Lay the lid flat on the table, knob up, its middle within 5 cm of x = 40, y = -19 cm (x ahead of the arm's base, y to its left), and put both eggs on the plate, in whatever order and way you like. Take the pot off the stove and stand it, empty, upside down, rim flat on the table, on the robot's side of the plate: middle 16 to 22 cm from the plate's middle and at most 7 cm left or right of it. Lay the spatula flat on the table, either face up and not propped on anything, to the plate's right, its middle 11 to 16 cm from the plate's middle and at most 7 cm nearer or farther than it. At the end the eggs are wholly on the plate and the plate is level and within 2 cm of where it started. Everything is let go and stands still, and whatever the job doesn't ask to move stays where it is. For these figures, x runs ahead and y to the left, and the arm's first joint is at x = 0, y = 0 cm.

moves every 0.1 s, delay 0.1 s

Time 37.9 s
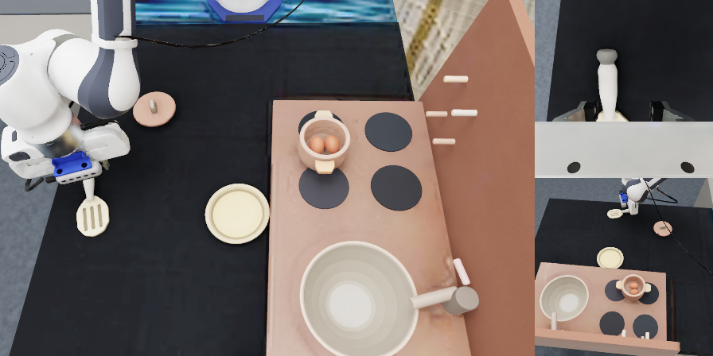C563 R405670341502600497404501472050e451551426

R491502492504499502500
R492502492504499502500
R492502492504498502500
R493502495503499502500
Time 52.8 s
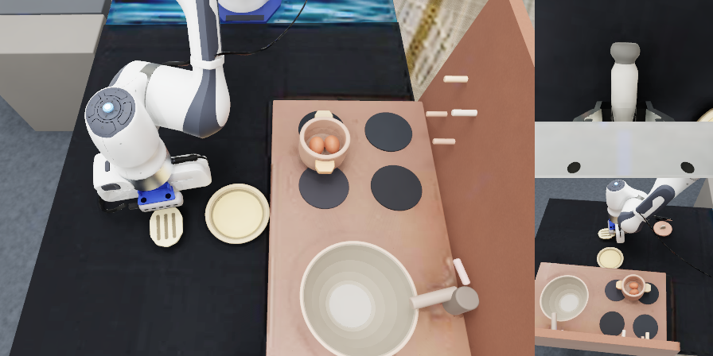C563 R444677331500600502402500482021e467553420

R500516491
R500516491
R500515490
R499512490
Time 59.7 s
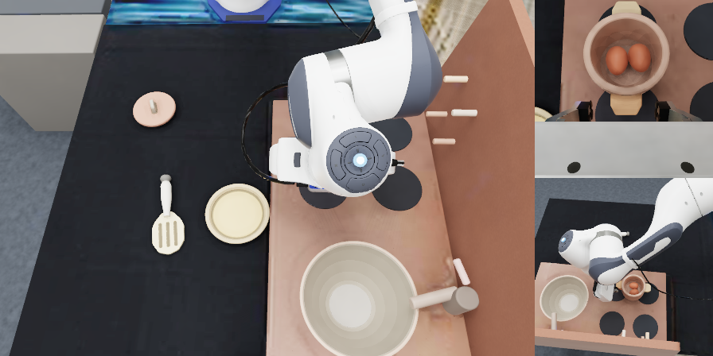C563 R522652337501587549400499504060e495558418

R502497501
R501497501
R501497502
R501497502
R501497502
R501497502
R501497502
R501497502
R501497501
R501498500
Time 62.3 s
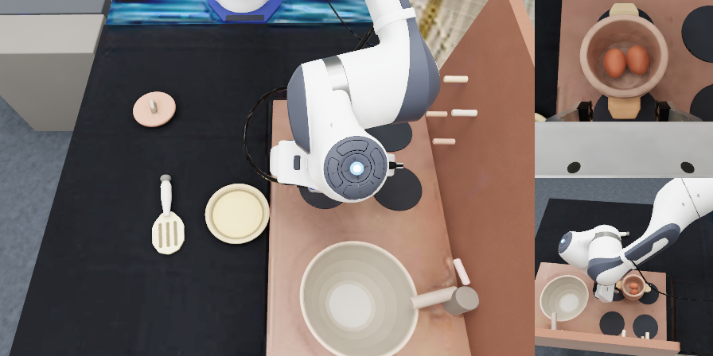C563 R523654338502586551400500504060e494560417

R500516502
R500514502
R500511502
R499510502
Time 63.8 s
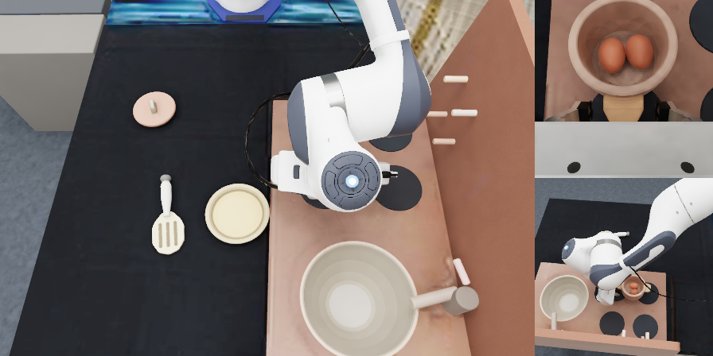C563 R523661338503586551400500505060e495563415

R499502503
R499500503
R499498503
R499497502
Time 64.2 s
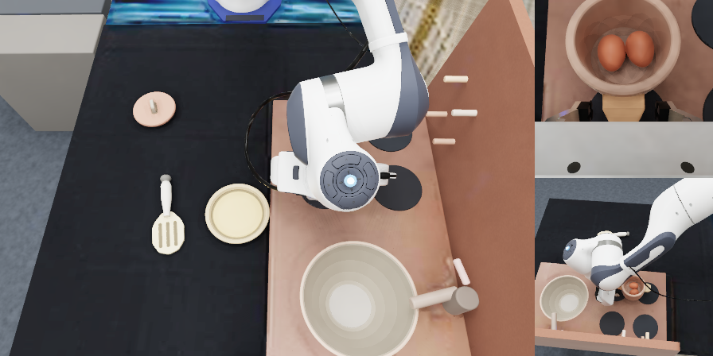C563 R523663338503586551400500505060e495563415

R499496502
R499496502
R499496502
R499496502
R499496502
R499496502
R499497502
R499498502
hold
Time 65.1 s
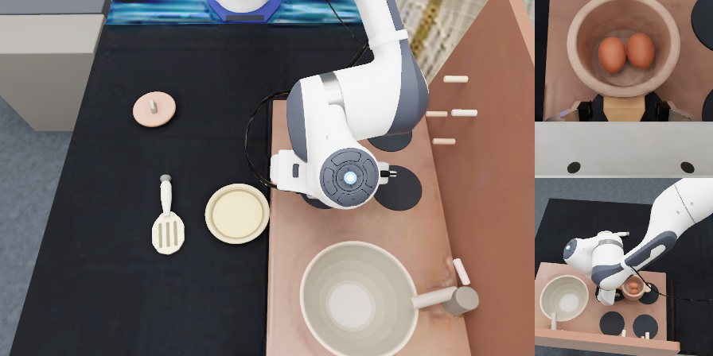C563 R523662338503586550400500505060e495562416

hold
hold
hold
hold
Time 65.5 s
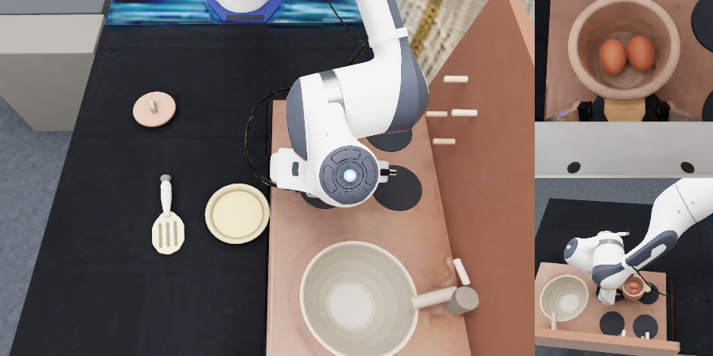C563 R523662339503586550400500505060e495562416

R500500499500499500460
R500500499500499500460
R500500499500500500460
R500500499500500501465
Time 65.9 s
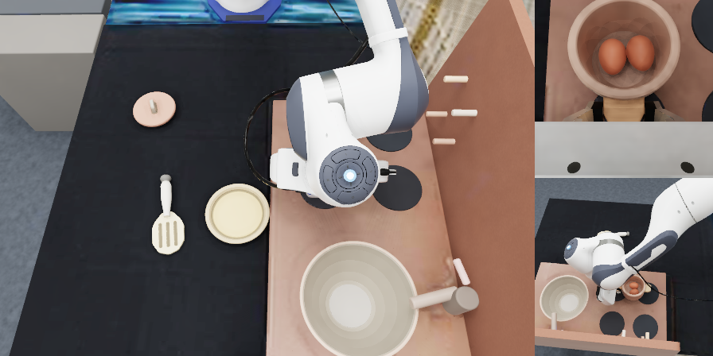C563 R523662339503586550400500505036e495562416

R500500499500500501465
R500500499500500501465
R500496499
R500492499
R498484498
R496475498
R493471497
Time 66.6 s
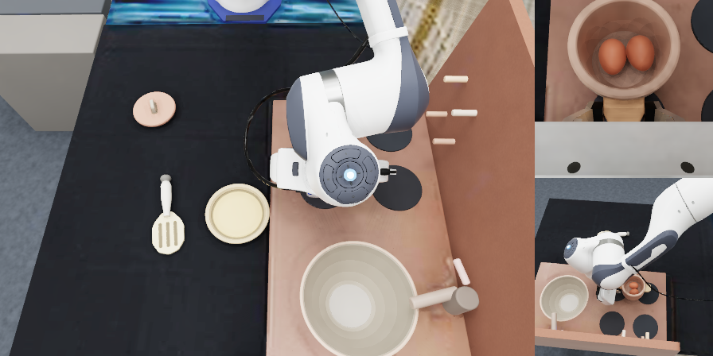C563 R523661339503587550400501505036e495561416

R490470498
R490477499
R492485499
R494492500
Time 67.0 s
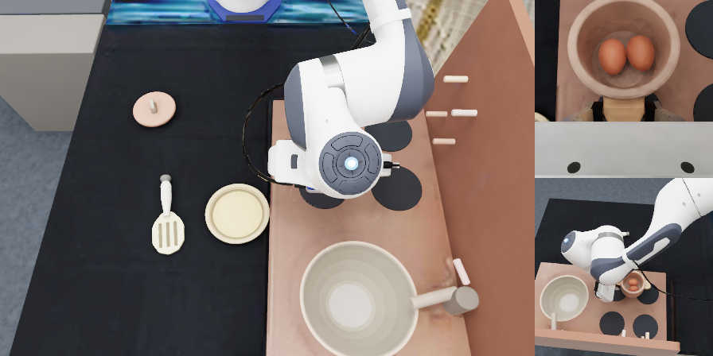C563 R522654338503587549400501505036e494558417

R495495501
R495496501
R495496501
R495496501
R495495501
R496496500
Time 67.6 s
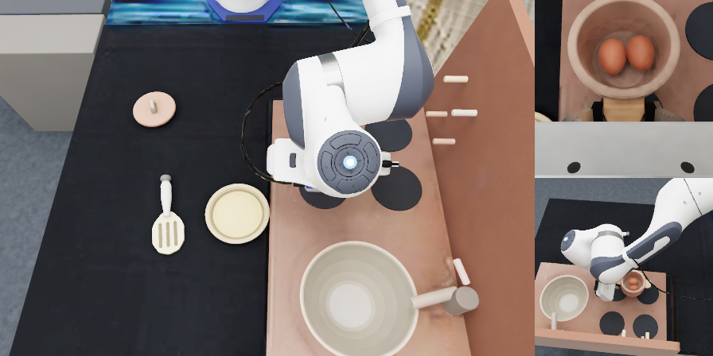C563 R521654338503587549400500505036e494558418

R497496499
R498496498
R498496498
R498496498
R498496498
R498496498
R498496498
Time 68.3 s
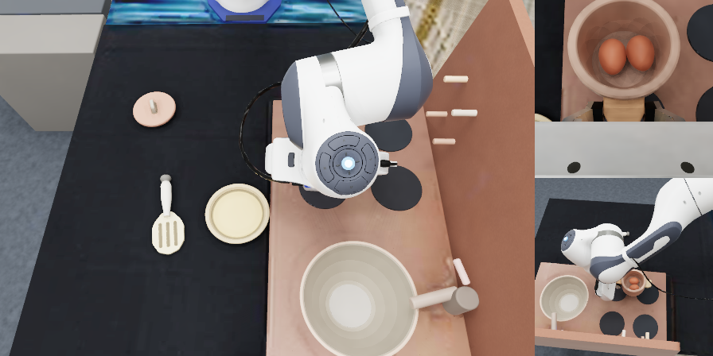C563 R521654338503586550400500505036e494558418

R499497498
R499498498
hold
hold
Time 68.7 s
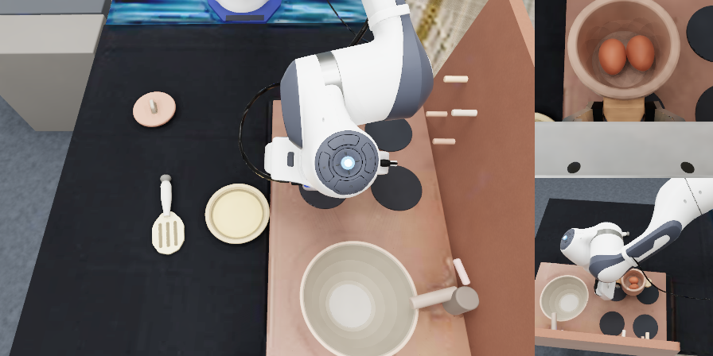C563 R521653338503586550400500505036e494558418

hold
R497498498497494500490
R494496496495489500490
R491494495491483500490
R490493494489479499490
R491492497487477498490
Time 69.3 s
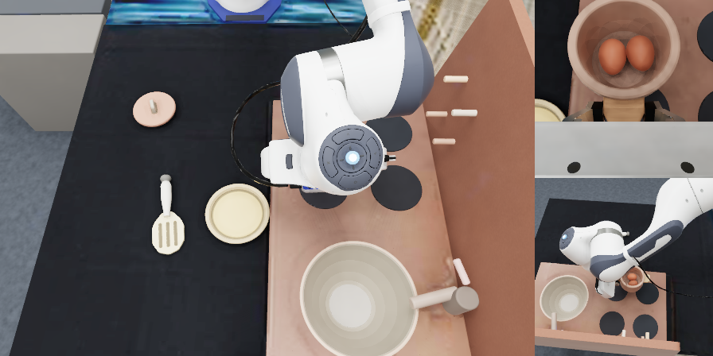C563 R518651336498589546400501494036e493557418

R492492500487476498490
R492493502486476497490
R492493503486475497490
R492493503487475495490
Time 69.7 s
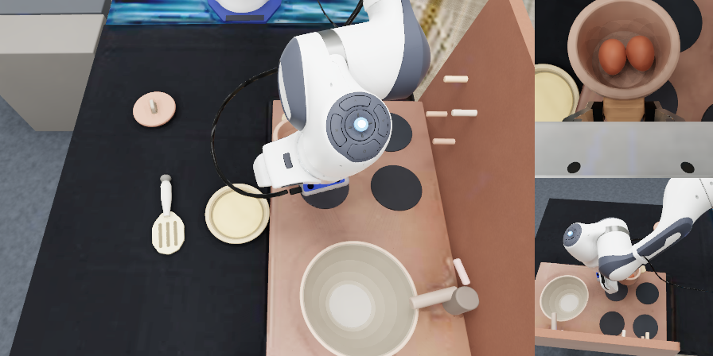C563 R514649332490594531405501467036e492550423

R492494504487476494490
R491494503487476493490
R490495503487477492490
R489496503487477491490
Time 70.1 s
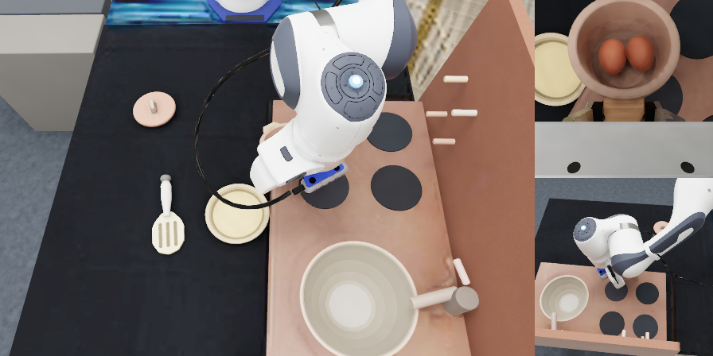C563 R511647331490598518415501448036e491545427

R490496503487477490490
R490494502487478489490
R491492502487479488490
R492491502487480486490
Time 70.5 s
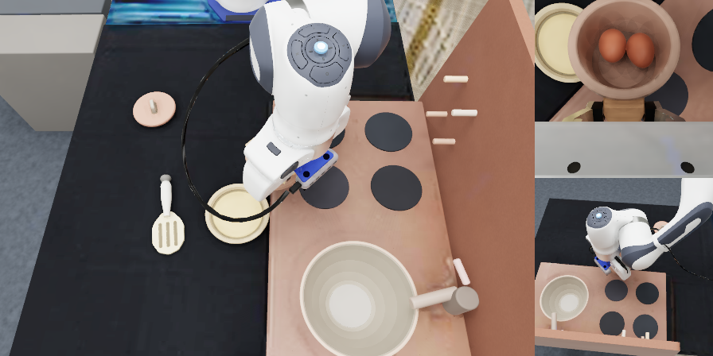C563 R506646329497600503432500427036e485540431

R493490502488480483490
R493491502489481482490
R493491502489482482490
R493492501489483481490
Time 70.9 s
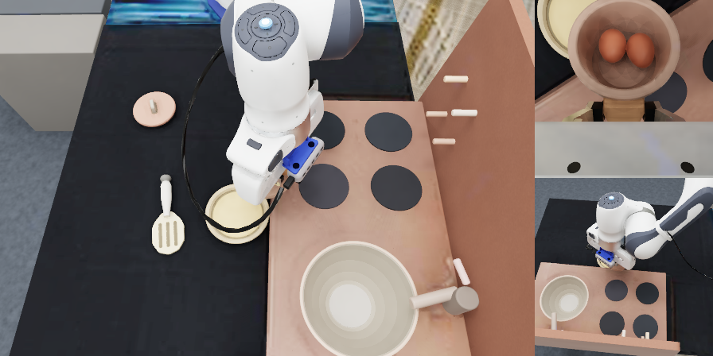C563 R503644328512599494447501415036e480537433

R494492500490483480490
R494493499491484480490
R493493498491485480490
R494495497492485479490
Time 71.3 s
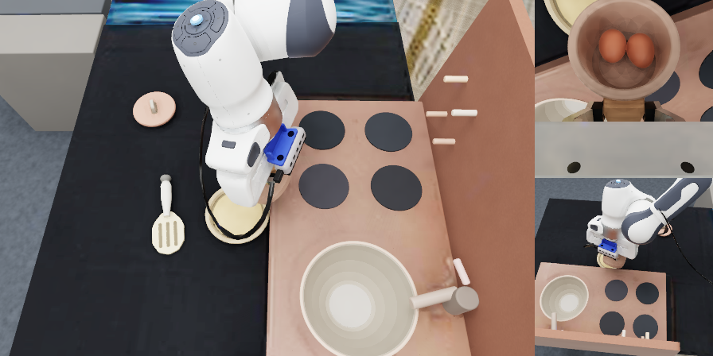C563 R500642327532594490465501406036e472536435

R495498496494485478490
R496500494495485477490
R496501490496485476490
R496501487497486475490
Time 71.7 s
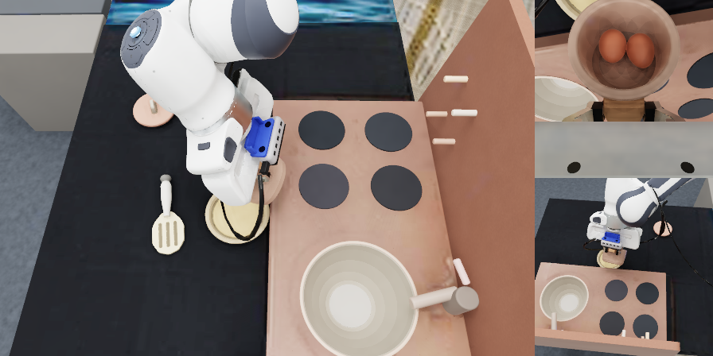C563 R497640329551586492483501401036e464537435

R496501485498486474490
R497503484499489476490
R499505484499492479490
R501506485499494481490
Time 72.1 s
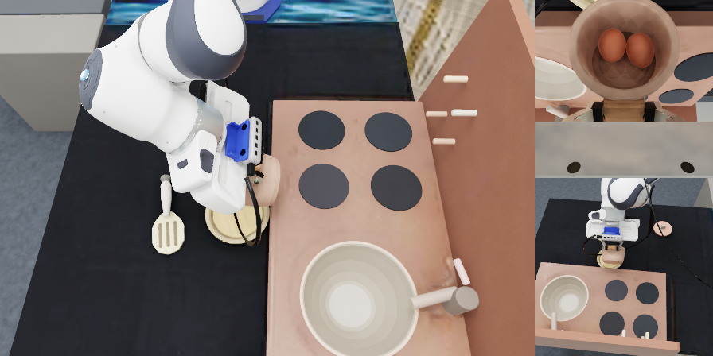C563 R492641328569572502502501400036e454544431

R504505487500495484490
R504504488500495484490
R503503488501495485490
R503502489500498488490
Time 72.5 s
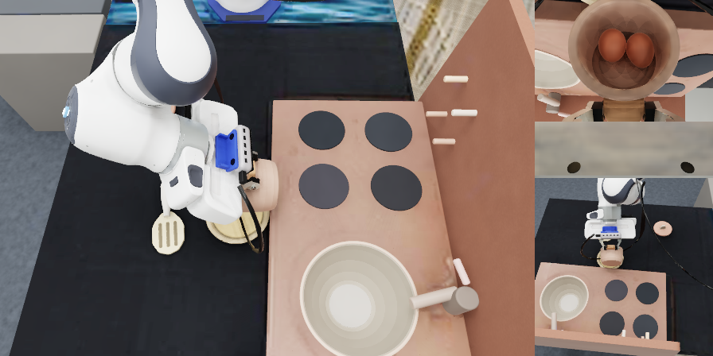C563 R492643327576565508509501400036e450550427

R504501490500500491490
R505500491500502493490
R506498493500502495490
R506498494500502495490
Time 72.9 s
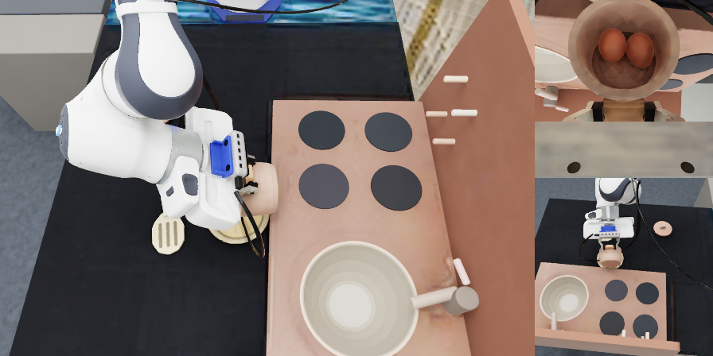C563 R491644325579561510512501401036e448554425

R506498495500502496490
R506499496501502496490
R505499496501502496490
R505499496501502496490
R505499495501502496490
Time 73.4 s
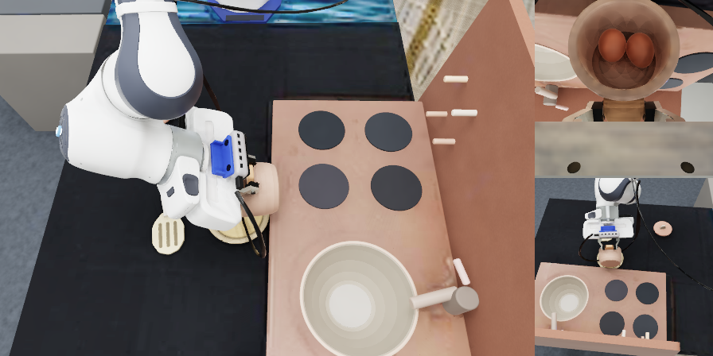C563 R491644325579560510512500401036e447554425

R505499495500502496490
R505500495500502496490
R505500495501502496490
R505500495501503496490
R505500495501503496490
R505500495501503496490
R502502495501503493506
R500505495501503490500
R496508494502502487500
R492510494502502484500
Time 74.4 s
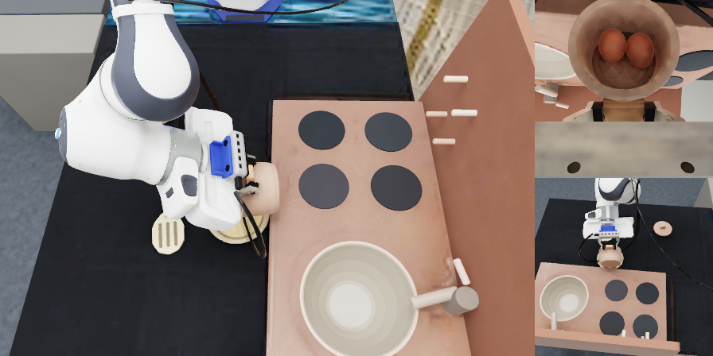C563 R491644325581558510512501401036e446555425

R491511493502502483500
R492510492501503483500
R494509491501503484500
R496507492501502485500
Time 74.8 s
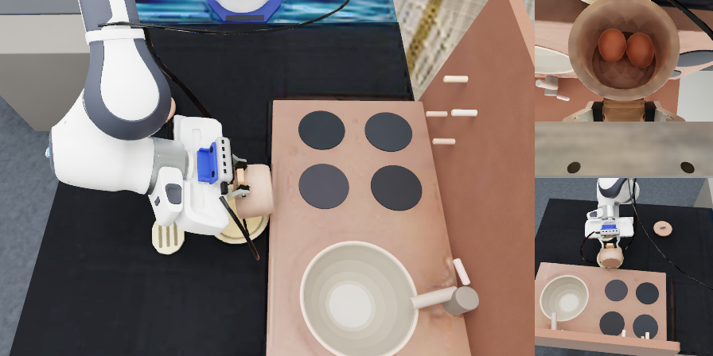C563 R487647325588547511512501401036e441562424

R497504492501502486500
R498502492501502487500
R498501493501502487500
R497500493502502487500
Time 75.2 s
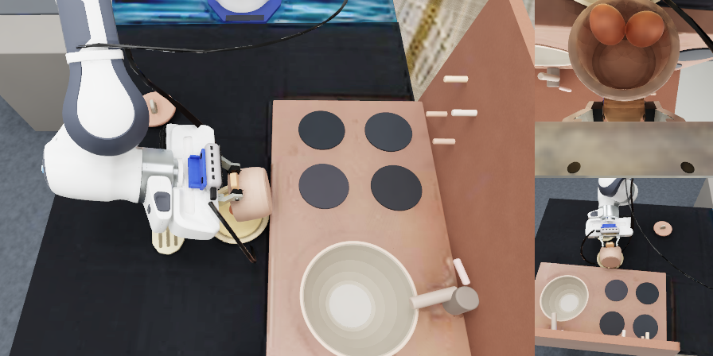C563 R484649325592537511512500401036e438568422

R497501494502502487500
R496501493502502487500
R496502493501502486500
R497502493501502486500
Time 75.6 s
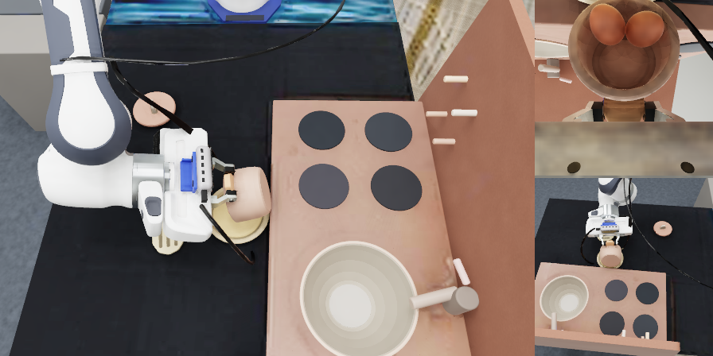C563 R482649325595529512512501401036e435573422

R498502494501502486500
R499502494502502486500
R500501494502502487500
R500500494502503487500
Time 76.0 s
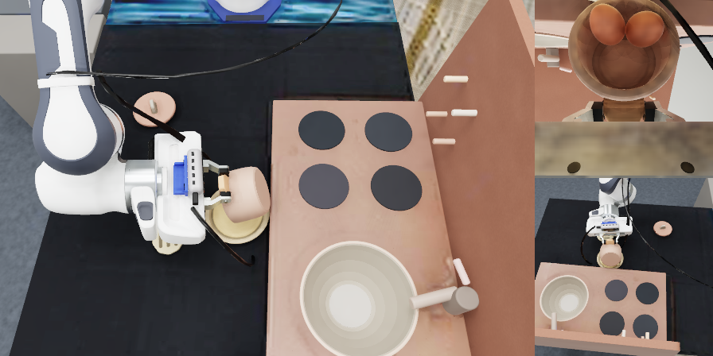C563 R479650324597519512512500401036e433579421

R500501494502503487500
R500501494502502486500
R500501495502502487500
R501501494502502487500
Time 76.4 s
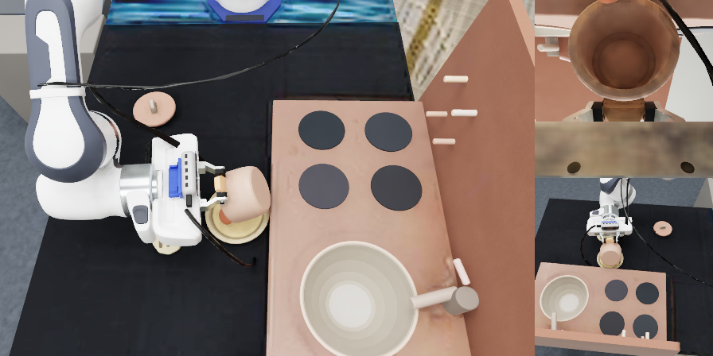C563 R478650324599509512512500401036e432584421

R502492498502496490500
R503483503501491493500
R504478513501484497500
R506479522501479501500
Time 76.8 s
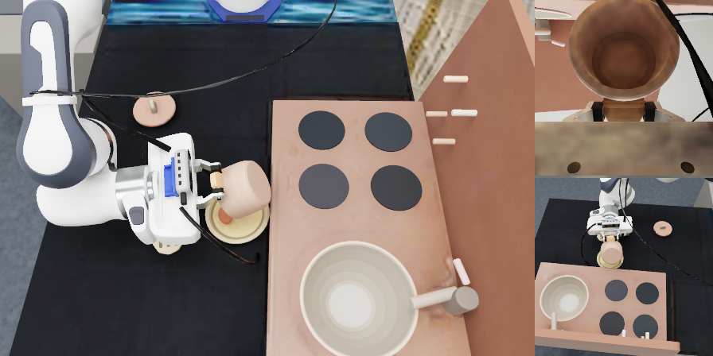C563 R477647326599500517517497402036e431589420

R509488532502477504500
R512497537502478505500
R513504542502479505500
R512506545501479505500
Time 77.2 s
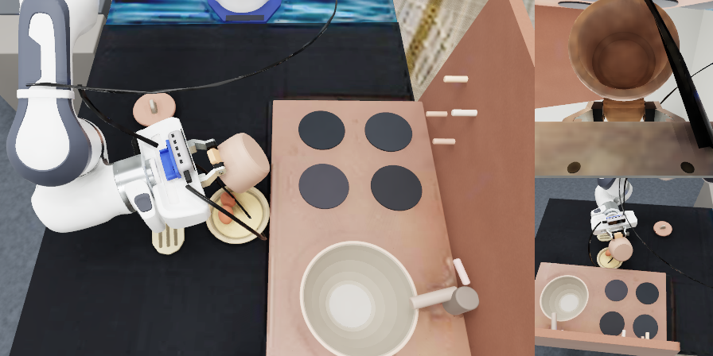C563 R477642337591500541541497409036e432588419

R512506549500479505500
R512505551499479505500
R512503553499479505500
R511502554499479505500
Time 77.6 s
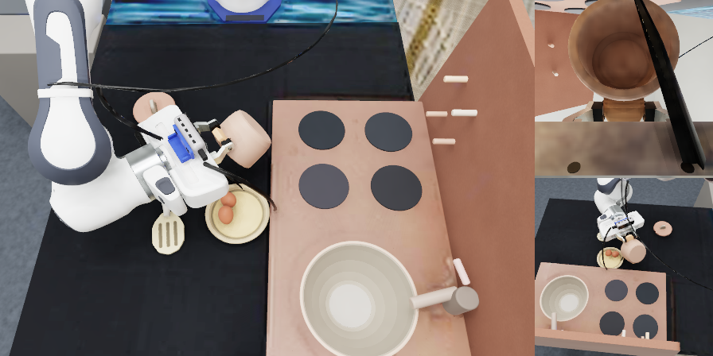C563 R478643348583502556556497418036e433586419

R510502555499479505500
R509502556498479505500
R508502557498479505500
R508502558498479505500
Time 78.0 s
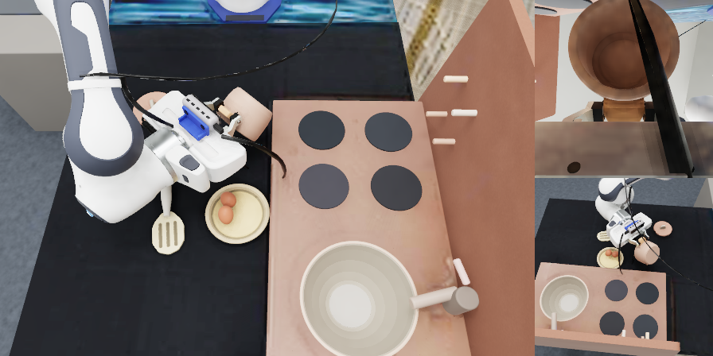C563 R479644362569504572572497431036e434580420

R508501558498479504500
R507500558498479504500
R507502558498478504500
R506503558498478504500
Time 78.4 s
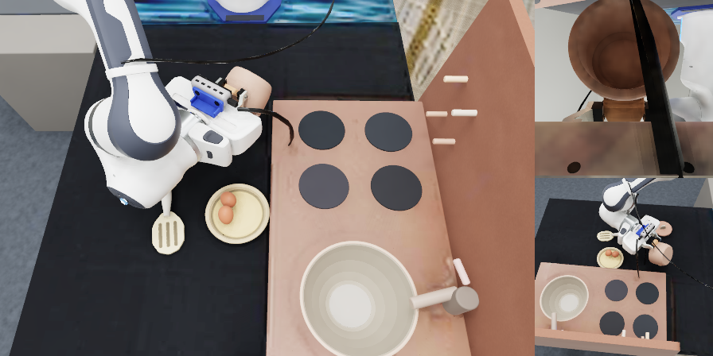C563 R480645376553507585585498447036e435573422

R504513547498482504500
R502523535498486503500
R499526512497492503500
R496526494496496502500
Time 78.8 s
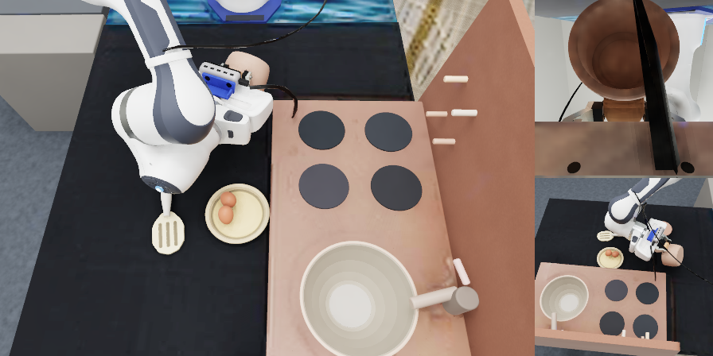C563 R481648387538508592593499462036e436569422

R494524480493498503500
R493523471489498505500
R493525467486498506500
R494525467485498506500
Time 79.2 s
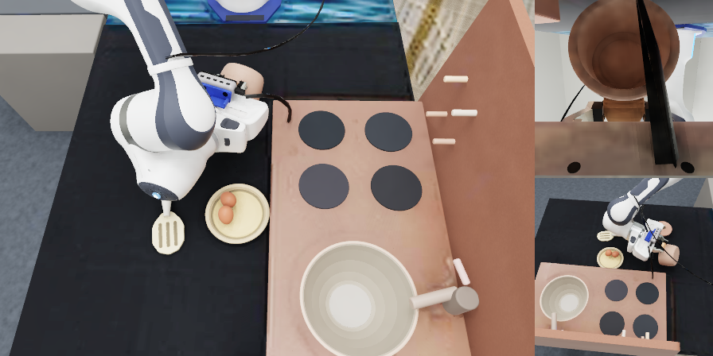C563 R478653384536515592593500463036e437572421

R495530468484498507500
R495534468483498507500
R495539470483499507500
R495542471483499507500
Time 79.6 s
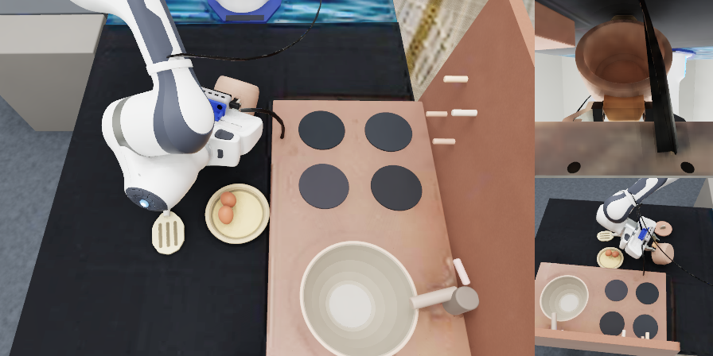C563 R474657374534531588593500464036e439572420

R496544473482499507500
R497544476483498506500
R499537482487498505500
R500533486489498505500
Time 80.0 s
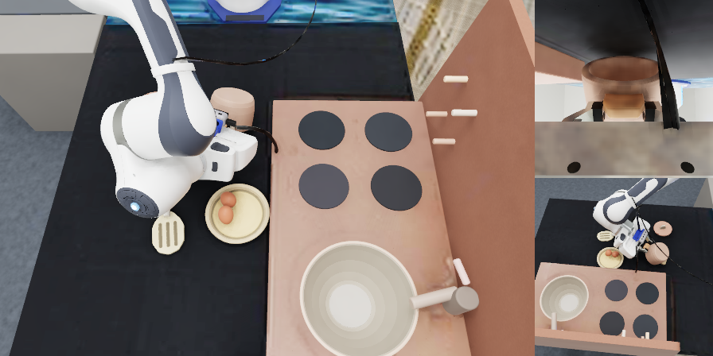C563 R472665368533545583593500463036e440573419

R501530488489498505500
R501529489489498504500
R502526491490498504500
R502524493491498504500
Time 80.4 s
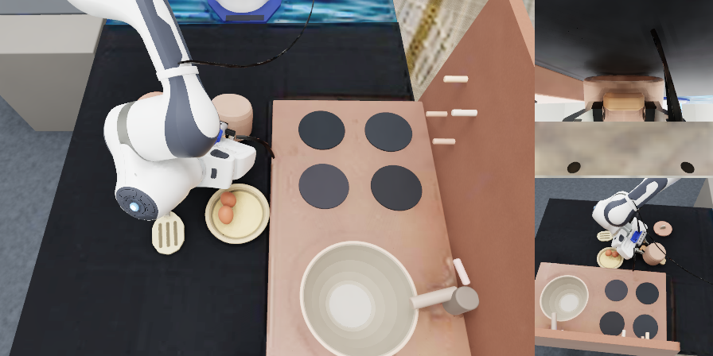C563 R471670364532553578593499463036e440574419

R502524494491498504500
R502524495491497504500
R502524496490497504500
R503523497491497504500
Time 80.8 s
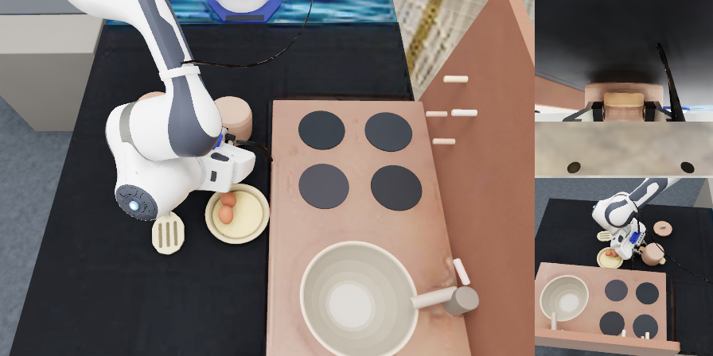C563 R470672362531558576593499463036e440574419

R503520499493498503500
R503516501495498503500
R503514502495498503500
R503514502496498503500
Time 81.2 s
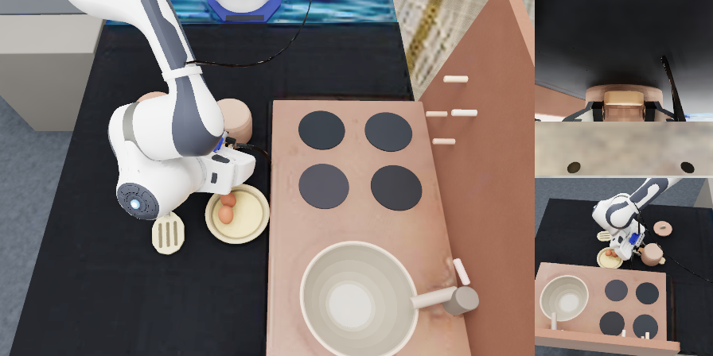C563 R470674361530561574593499463036e440574419

R503513503496498503500
R503513503496498502500
R504512503496498502500
R504512503497497502500
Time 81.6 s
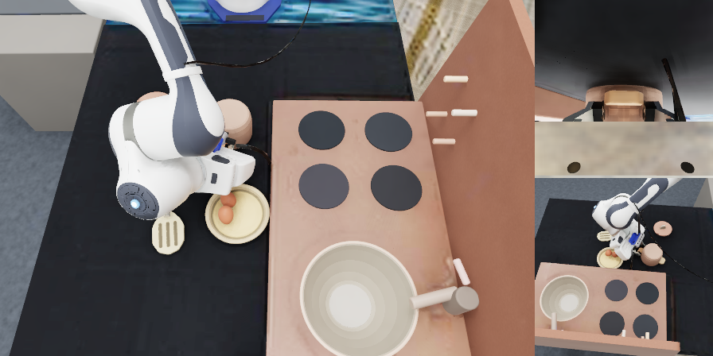C563 R470675361530561573593499463036e440574419

R504511504497497502500
R504511504497497502500
R504511504497497502500
R504511504497498502500
R504511504497498502500
R504511504497498502500
R503511504497498502500
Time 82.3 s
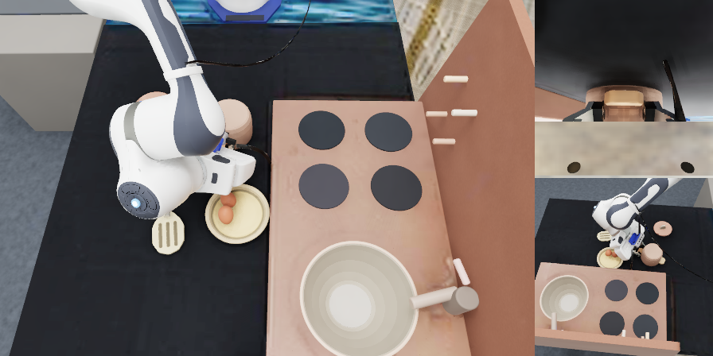C563 R470675361529562573593499463036e440574419

R503510504498498502500
R503510504498498502500
R503510504498498502500
R502509504498498502500
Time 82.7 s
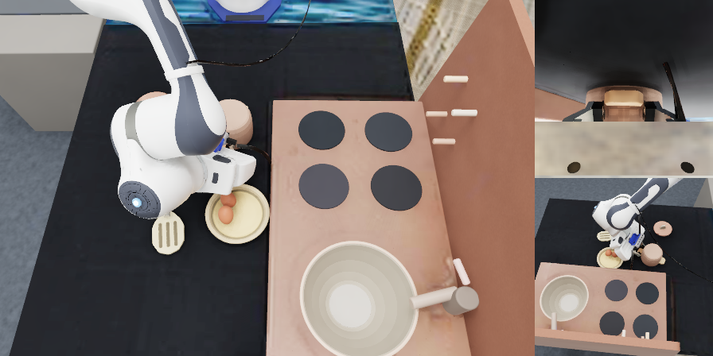C563 R471675361529562572593499464036e440574419

R502509504498498502500
R502509504498498502500
R502508504499498502500
R502508504499498502500
R502508504499498502500
R502508504499498502500
R502508504499498502500
R502508504
R502506503
R501503502
